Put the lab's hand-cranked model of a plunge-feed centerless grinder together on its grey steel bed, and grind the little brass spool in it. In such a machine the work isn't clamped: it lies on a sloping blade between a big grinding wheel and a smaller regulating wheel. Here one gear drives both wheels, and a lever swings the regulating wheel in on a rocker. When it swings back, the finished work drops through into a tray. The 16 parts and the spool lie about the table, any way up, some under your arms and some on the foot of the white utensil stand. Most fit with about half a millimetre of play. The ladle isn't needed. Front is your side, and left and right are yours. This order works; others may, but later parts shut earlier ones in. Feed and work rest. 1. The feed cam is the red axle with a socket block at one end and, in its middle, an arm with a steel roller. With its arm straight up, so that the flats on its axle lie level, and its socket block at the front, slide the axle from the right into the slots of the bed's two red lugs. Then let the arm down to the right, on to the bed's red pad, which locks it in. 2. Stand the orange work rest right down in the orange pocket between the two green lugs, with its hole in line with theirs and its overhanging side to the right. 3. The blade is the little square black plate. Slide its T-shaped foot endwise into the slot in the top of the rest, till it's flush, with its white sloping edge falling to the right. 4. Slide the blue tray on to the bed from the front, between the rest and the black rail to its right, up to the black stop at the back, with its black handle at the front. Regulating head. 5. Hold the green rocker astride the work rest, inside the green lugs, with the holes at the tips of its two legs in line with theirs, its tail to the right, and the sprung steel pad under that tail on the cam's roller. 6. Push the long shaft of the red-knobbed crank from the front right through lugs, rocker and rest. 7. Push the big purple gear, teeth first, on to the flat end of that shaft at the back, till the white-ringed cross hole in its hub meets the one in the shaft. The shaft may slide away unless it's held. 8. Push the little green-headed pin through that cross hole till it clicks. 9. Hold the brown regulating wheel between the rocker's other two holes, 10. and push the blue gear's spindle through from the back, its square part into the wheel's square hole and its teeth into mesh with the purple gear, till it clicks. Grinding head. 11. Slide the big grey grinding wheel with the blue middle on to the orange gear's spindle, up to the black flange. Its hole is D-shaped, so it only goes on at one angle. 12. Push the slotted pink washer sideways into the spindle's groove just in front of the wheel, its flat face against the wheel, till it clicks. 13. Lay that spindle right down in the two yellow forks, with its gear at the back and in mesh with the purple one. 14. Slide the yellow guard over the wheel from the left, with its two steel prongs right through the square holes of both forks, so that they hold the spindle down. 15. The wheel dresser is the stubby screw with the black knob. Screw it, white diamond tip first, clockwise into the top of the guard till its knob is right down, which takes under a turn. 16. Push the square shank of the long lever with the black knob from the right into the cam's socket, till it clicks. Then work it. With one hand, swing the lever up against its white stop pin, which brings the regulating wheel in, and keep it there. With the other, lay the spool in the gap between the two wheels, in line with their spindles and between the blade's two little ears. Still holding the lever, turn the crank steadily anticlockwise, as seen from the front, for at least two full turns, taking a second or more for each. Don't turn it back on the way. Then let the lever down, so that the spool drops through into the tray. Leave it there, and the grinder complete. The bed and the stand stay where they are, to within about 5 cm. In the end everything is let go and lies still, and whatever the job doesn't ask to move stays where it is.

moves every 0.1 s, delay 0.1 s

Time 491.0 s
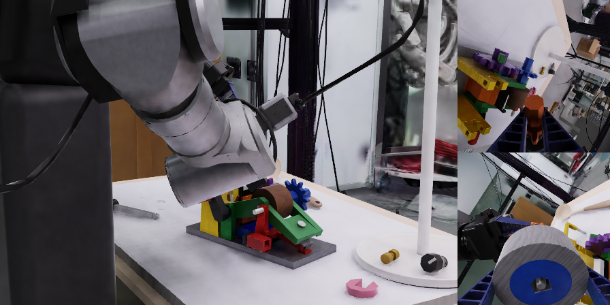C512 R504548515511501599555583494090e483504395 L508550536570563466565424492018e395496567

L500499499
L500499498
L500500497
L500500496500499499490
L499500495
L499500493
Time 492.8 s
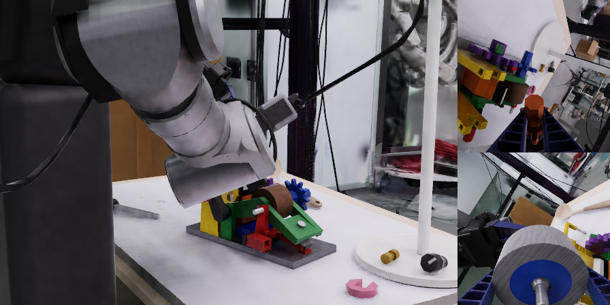C512 R504548515511501599555583494090e483504395 L508550531571563468564424492018e393499562

L499499490
L499499490
L499499491
L499499494
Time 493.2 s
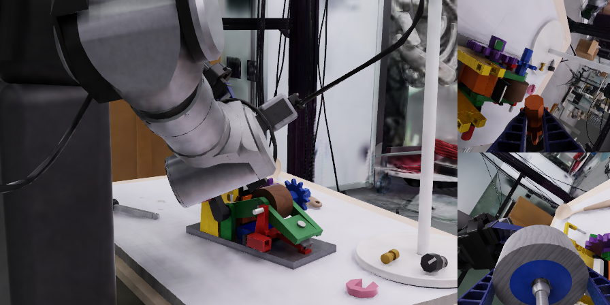C512 R504548515511501599555583494090e483504395 L508550529571563467564424492018e393499561

L499500497
L499500497
L499500497
L499500497
L499500497
L499500497
L499500497
L499500497
L499500497
L500500497
L500500497
L500500499500500500540
L500500500500500500540
L496496504500500500540
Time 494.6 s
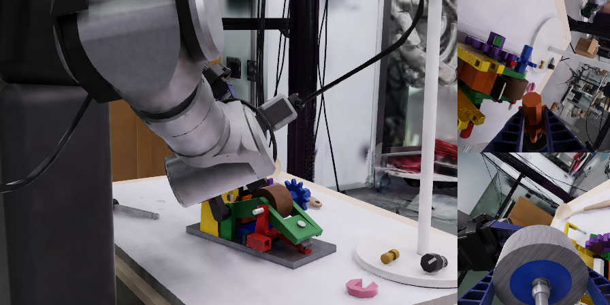C512 R504548515511501599555583494090e483504395 L507550528571562466564423493043e393499561

L492493508501499500540
L491491510501499500540
L491491510501500500532
L492493510501500499515
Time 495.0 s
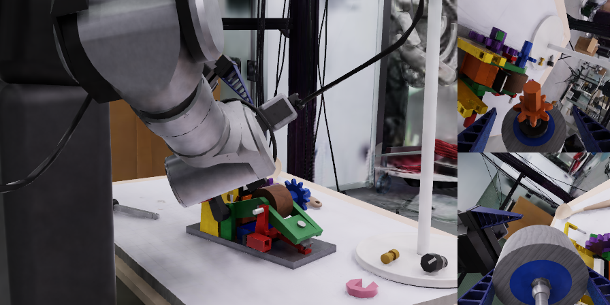C512 R504548515511501599555583494090e483504395 L503547529570562466564424493098e390496563

L491493507500502500500
L490492504498504501500
L490491504497504500500
L491491505497504500500
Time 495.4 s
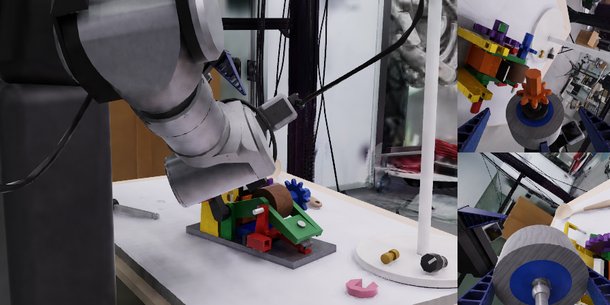C512 R504548515511501599555583494090e483504395 L500543529569561460564423493102e388491566

L492494505498504501500
L494496503499503500500
L495496500499503500500
L495497499499503501500
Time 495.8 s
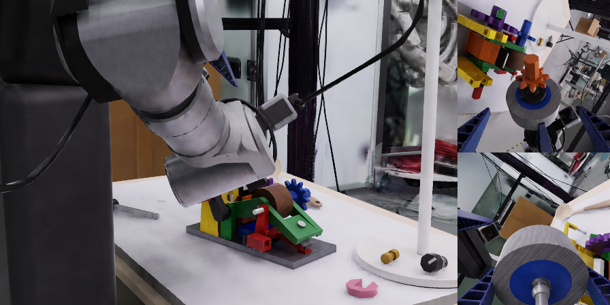C512 R504548515511501599555583494090e483504395 L496540528566559453564423493102e387487571

L496498499499503500500
L497497499499502500500e499500500
L497499500500502500500
L497498499500502500500
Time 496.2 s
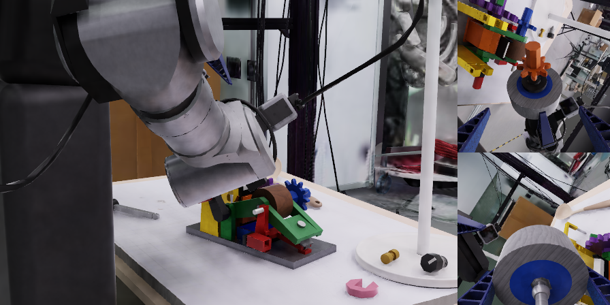C512 R504548515511501599555583494090e483504395 L494539526563558448564423492102e386485571

L497498500499501500500
L497498501499501500500
L499500503
L501502503
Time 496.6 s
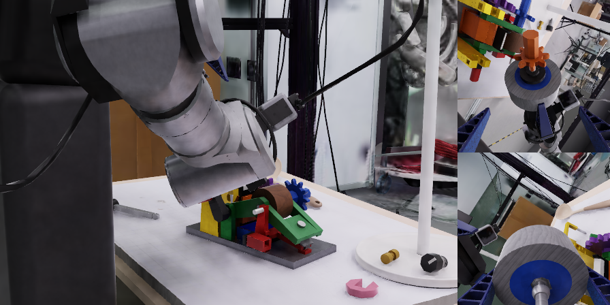C512 R504548515511501599555583494090e483504395 L493538524562556446564423493102e386485571

L502503501501501501500
L502503499
L503503500
L503503499
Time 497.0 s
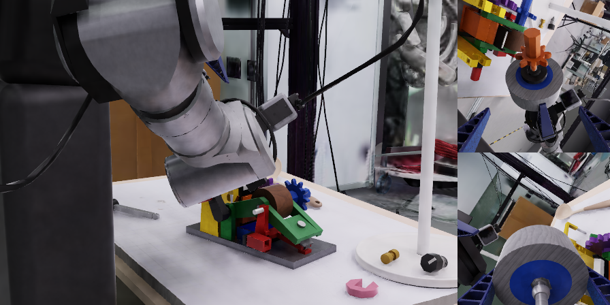C512 R504548515511501599555583494090e483504395 L493539523561557445564424492102e387486572

L504503499500501500500
L503502499
L503503500
L503503499
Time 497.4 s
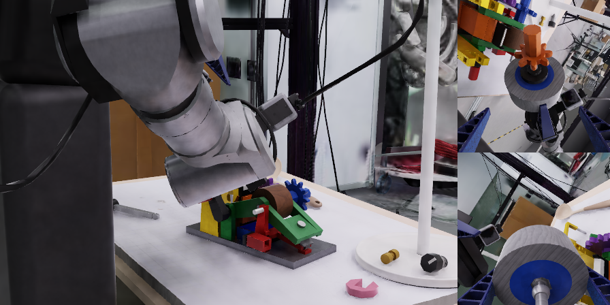C512 R504548515511501599555583494090e483504395 L493540521560557444564424492102e388487571

L503502500500500499500
L502501502
L502502504
L502501504
